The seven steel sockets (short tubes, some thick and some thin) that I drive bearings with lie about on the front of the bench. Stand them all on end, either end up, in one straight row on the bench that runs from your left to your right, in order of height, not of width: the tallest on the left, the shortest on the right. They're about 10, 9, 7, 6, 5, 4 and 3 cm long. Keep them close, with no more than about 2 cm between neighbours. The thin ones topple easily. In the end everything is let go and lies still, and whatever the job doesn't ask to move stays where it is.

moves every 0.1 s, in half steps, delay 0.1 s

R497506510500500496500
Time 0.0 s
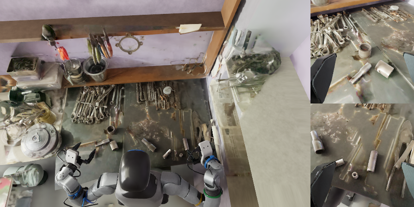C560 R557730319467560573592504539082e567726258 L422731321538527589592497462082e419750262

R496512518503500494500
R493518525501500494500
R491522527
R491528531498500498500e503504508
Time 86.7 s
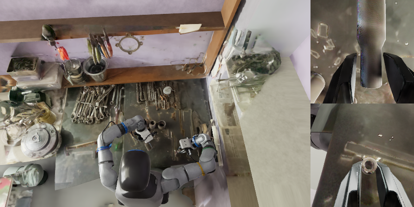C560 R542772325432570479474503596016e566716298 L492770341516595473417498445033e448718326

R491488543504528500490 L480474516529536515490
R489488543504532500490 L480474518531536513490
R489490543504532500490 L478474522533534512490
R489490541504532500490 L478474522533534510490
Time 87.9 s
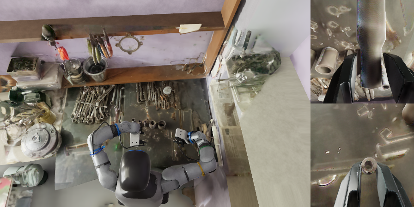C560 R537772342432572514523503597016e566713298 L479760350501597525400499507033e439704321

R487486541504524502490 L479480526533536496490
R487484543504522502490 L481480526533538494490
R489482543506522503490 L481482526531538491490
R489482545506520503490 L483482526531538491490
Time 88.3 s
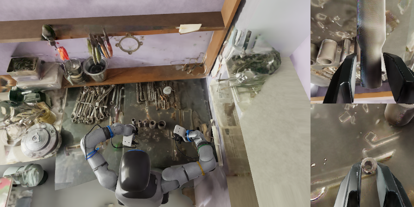C560 R535772348435573522536503593016e565712299 L475758354511591540404499528033e431704317

R489480545506518503490 L483484526529538489490
R489480545506518503490 L485482527530540487490e459524471
R493480546506518503490 L483484528530538487490e463526472
R493480546506516503490 L487480531530538487490
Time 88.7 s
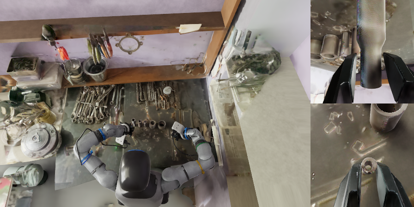C560 R533772353438573529545503589016e564713301 L471758358528583548412501548033e424707312

R496478538508510503490 L495476528523526490490
R496480536508506503490 L493480525521522490490
R494480536508504503490 L491482527520522486490
R492480535508502503490 L489484529520522486490
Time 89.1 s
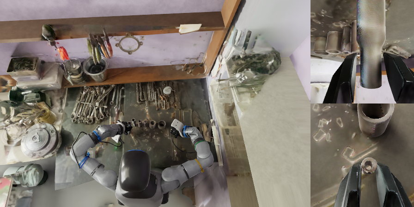C560 R533772357439573532550503587016e563714304 L469758360541576550422501563033e420710308

R494478534508502503490 L493482529520522486490
R492480533508502503490 L493484527519520488490
R493480531506502503490 L489488525517518490490
R495480530506502503490 L492488521515516490490
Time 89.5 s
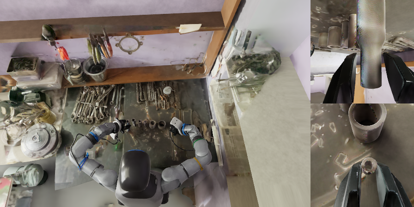C560 R532772360440573533550503586016e562715306 L468758364554569549432502573033e418713307

R495480528508502503490 L492490521513514489490
R493480527508500503490 L494490519513512489490
R493480525508500503490 L496492520511512491490
R493480525508500503490 L500490516511512491490
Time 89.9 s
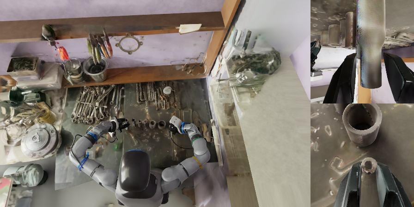C560 R531773362440573532550503586016e561716308 L466758366561564547438502579033e418715307

R493480523508502503490 L500490516511510493490
R493480523508502503490 L498492516511510493490
R496480522508502503490 L500490514509508493490
R494480521508500503490e498508502 L501490512509506495490
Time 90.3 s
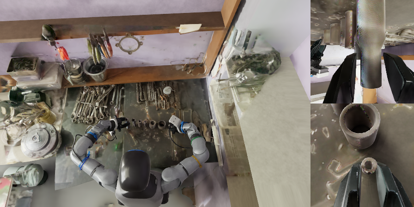C560 R530774363440573532550503586016e560717309 L467759367566560544444502583033e419716308

R494482521508500503490 L503492512507504495490
R494484521508500501490 L505494513507504495490
R496484522508502501490 L503494512507504495490
R496486520506502503490 L503494512507504495490
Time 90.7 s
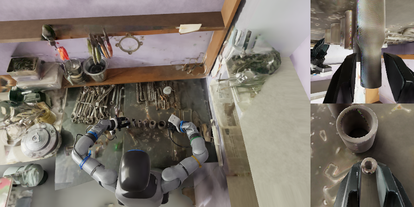C560 R529774365439573533550503587016e559718310 L467760368570558542447502585033e420718309

R496488518506500503490 L505494513507506495490e509494511
R496488518506500503490 L503494512507504495490e509492511
R498486516506500501490 L499492510505500494490
R498482514508502501490 L499490508504498496490
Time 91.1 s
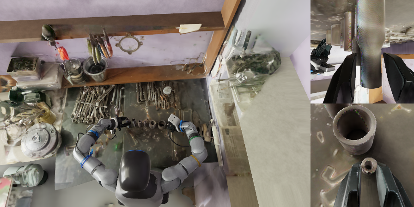C560 R529775366440573533550503586016e559719311 L468762369572557541450501587033e421718311

R499482512506500503490 L503484508506500497490
R497482512506500503490 L503482508506500497490
R498482514506500503490 L503482508506500497490
R499484510506500501490 L503482508504500496490
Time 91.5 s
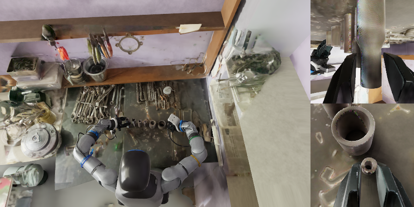C560 R529775366440572533551503586016e558719311 L467762369572557541450501587033e421718311

R499488508 L501486508
R497492506 L501490506
R498496502 L502494502
L502494500
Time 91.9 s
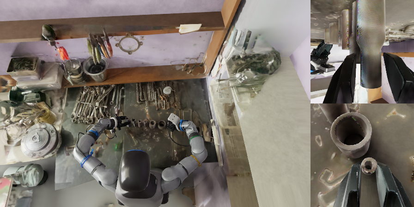C560 R529773367439572534550501586016e558719311 L467761370572555542450501586033e421717311

L502496500
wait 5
R502506498 L498508500
R504514496 L494516499
R504518498 L494520499
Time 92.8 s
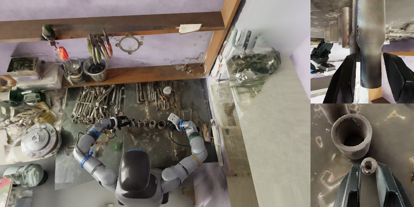C560 R528773367439571534550501587016e558719311 L468760370573554542450500587033e421718311

R506520499 L496522500
R504518498 L498520500
R504518498 L496520500
R504516498 L496520500
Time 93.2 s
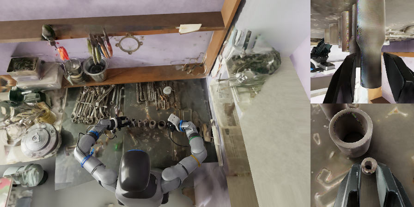C560 R529775367439571535550501587016e558720311 L468762370573554542450501587033e421719311

R504516498 L496520498
R504514496498502500514 L496516498500500504514
R504512496498502500507 L496514498500500504506e504494504
R504510496 L494516497e504492504
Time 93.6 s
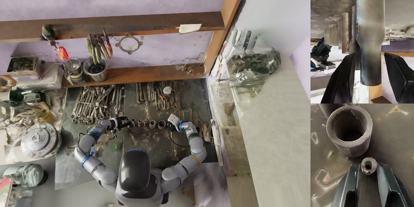C560 R528776368439571535550500587022e558721311 L468762370574552542451500587038e421720312

R504508496 L492522495494498503500
R502508496 L491524493493498505500
R502508496 L494516495496498504500
R502506496 L496512496
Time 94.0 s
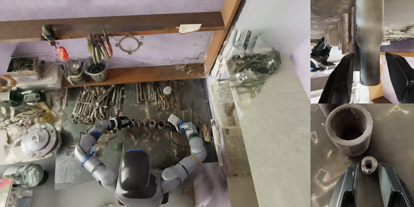C560 R529776367439571535550500587023e558721311 L468763370574553542451500587038e422719312

R502506496 L498506498
R502504498
R504496496 L494490495
R507488495 L490480495
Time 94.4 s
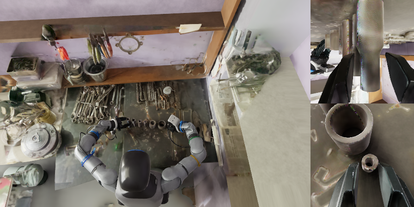C560 R529777367439571535550501586023e558721311 L467765370573555542450500587038e422719312

R509482493 L485476490
R507478493 L483478490
R507476495 L483478488
R507476495 L483478488
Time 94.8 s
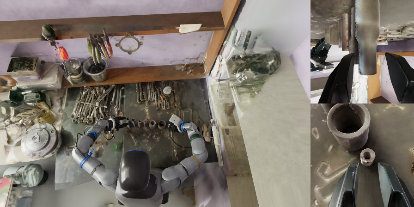C560 R531775366440572536551500586023e559720310 L464761369572554543449500586038e420716310

R507478495 L483478488
R507478493 L483480488
R505476494500498502518 L483480488
R505476494500498502518 L483480488
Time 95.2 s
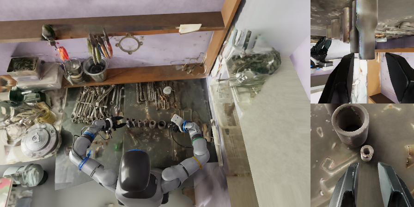C560 R533771365440572535551501586027e561717308 L461757367573554543449500586038e418714307

R504476496500498500539 L483478490498502504531
R506474499502498500530 L485478490495502506531
R504474502502498500516 L487476493497500506519
R506474505 L489476495
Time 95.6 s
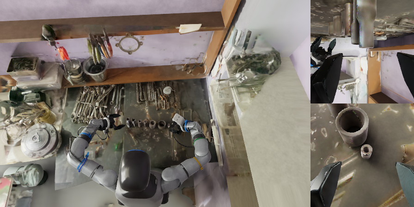C560 R535768364440572535551501586068e561715307 L459752366572555542450500586068e417712305

R504480504 L494486497
R504488504 L498494500e504488500
R502492504 Le504490502
R500492504
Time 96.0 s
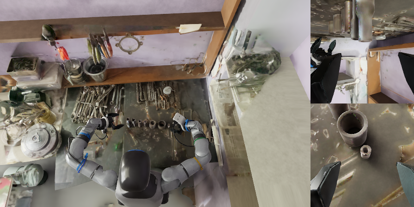C560 R535766364439572534550501586069e562715307 L458749365571556542450499586070e417710303

R500492504 L498504498
R500492504
R500494502
R500496502
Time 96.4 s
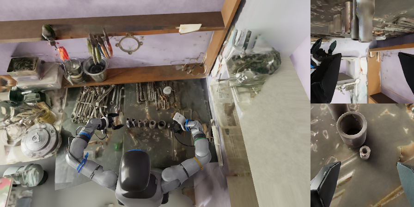C560 R535766365439571535551501586069e562714307 L457750365571557542450500586070e417709304

hold
hold
hold
hold
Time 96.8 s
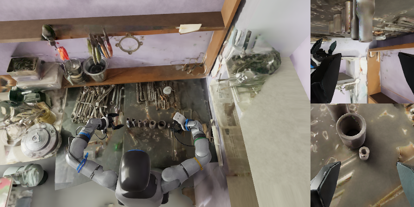C560 R535765365439571535551500586069e562714307 L458750365571557542450500586070e417709304

hold
hold
hold
hold
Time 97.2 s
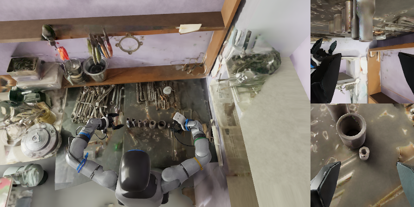C560 R535765365439571535551500586069e562714307 L458750365571557542450500586070e417709303

hold
hold
hold
hold
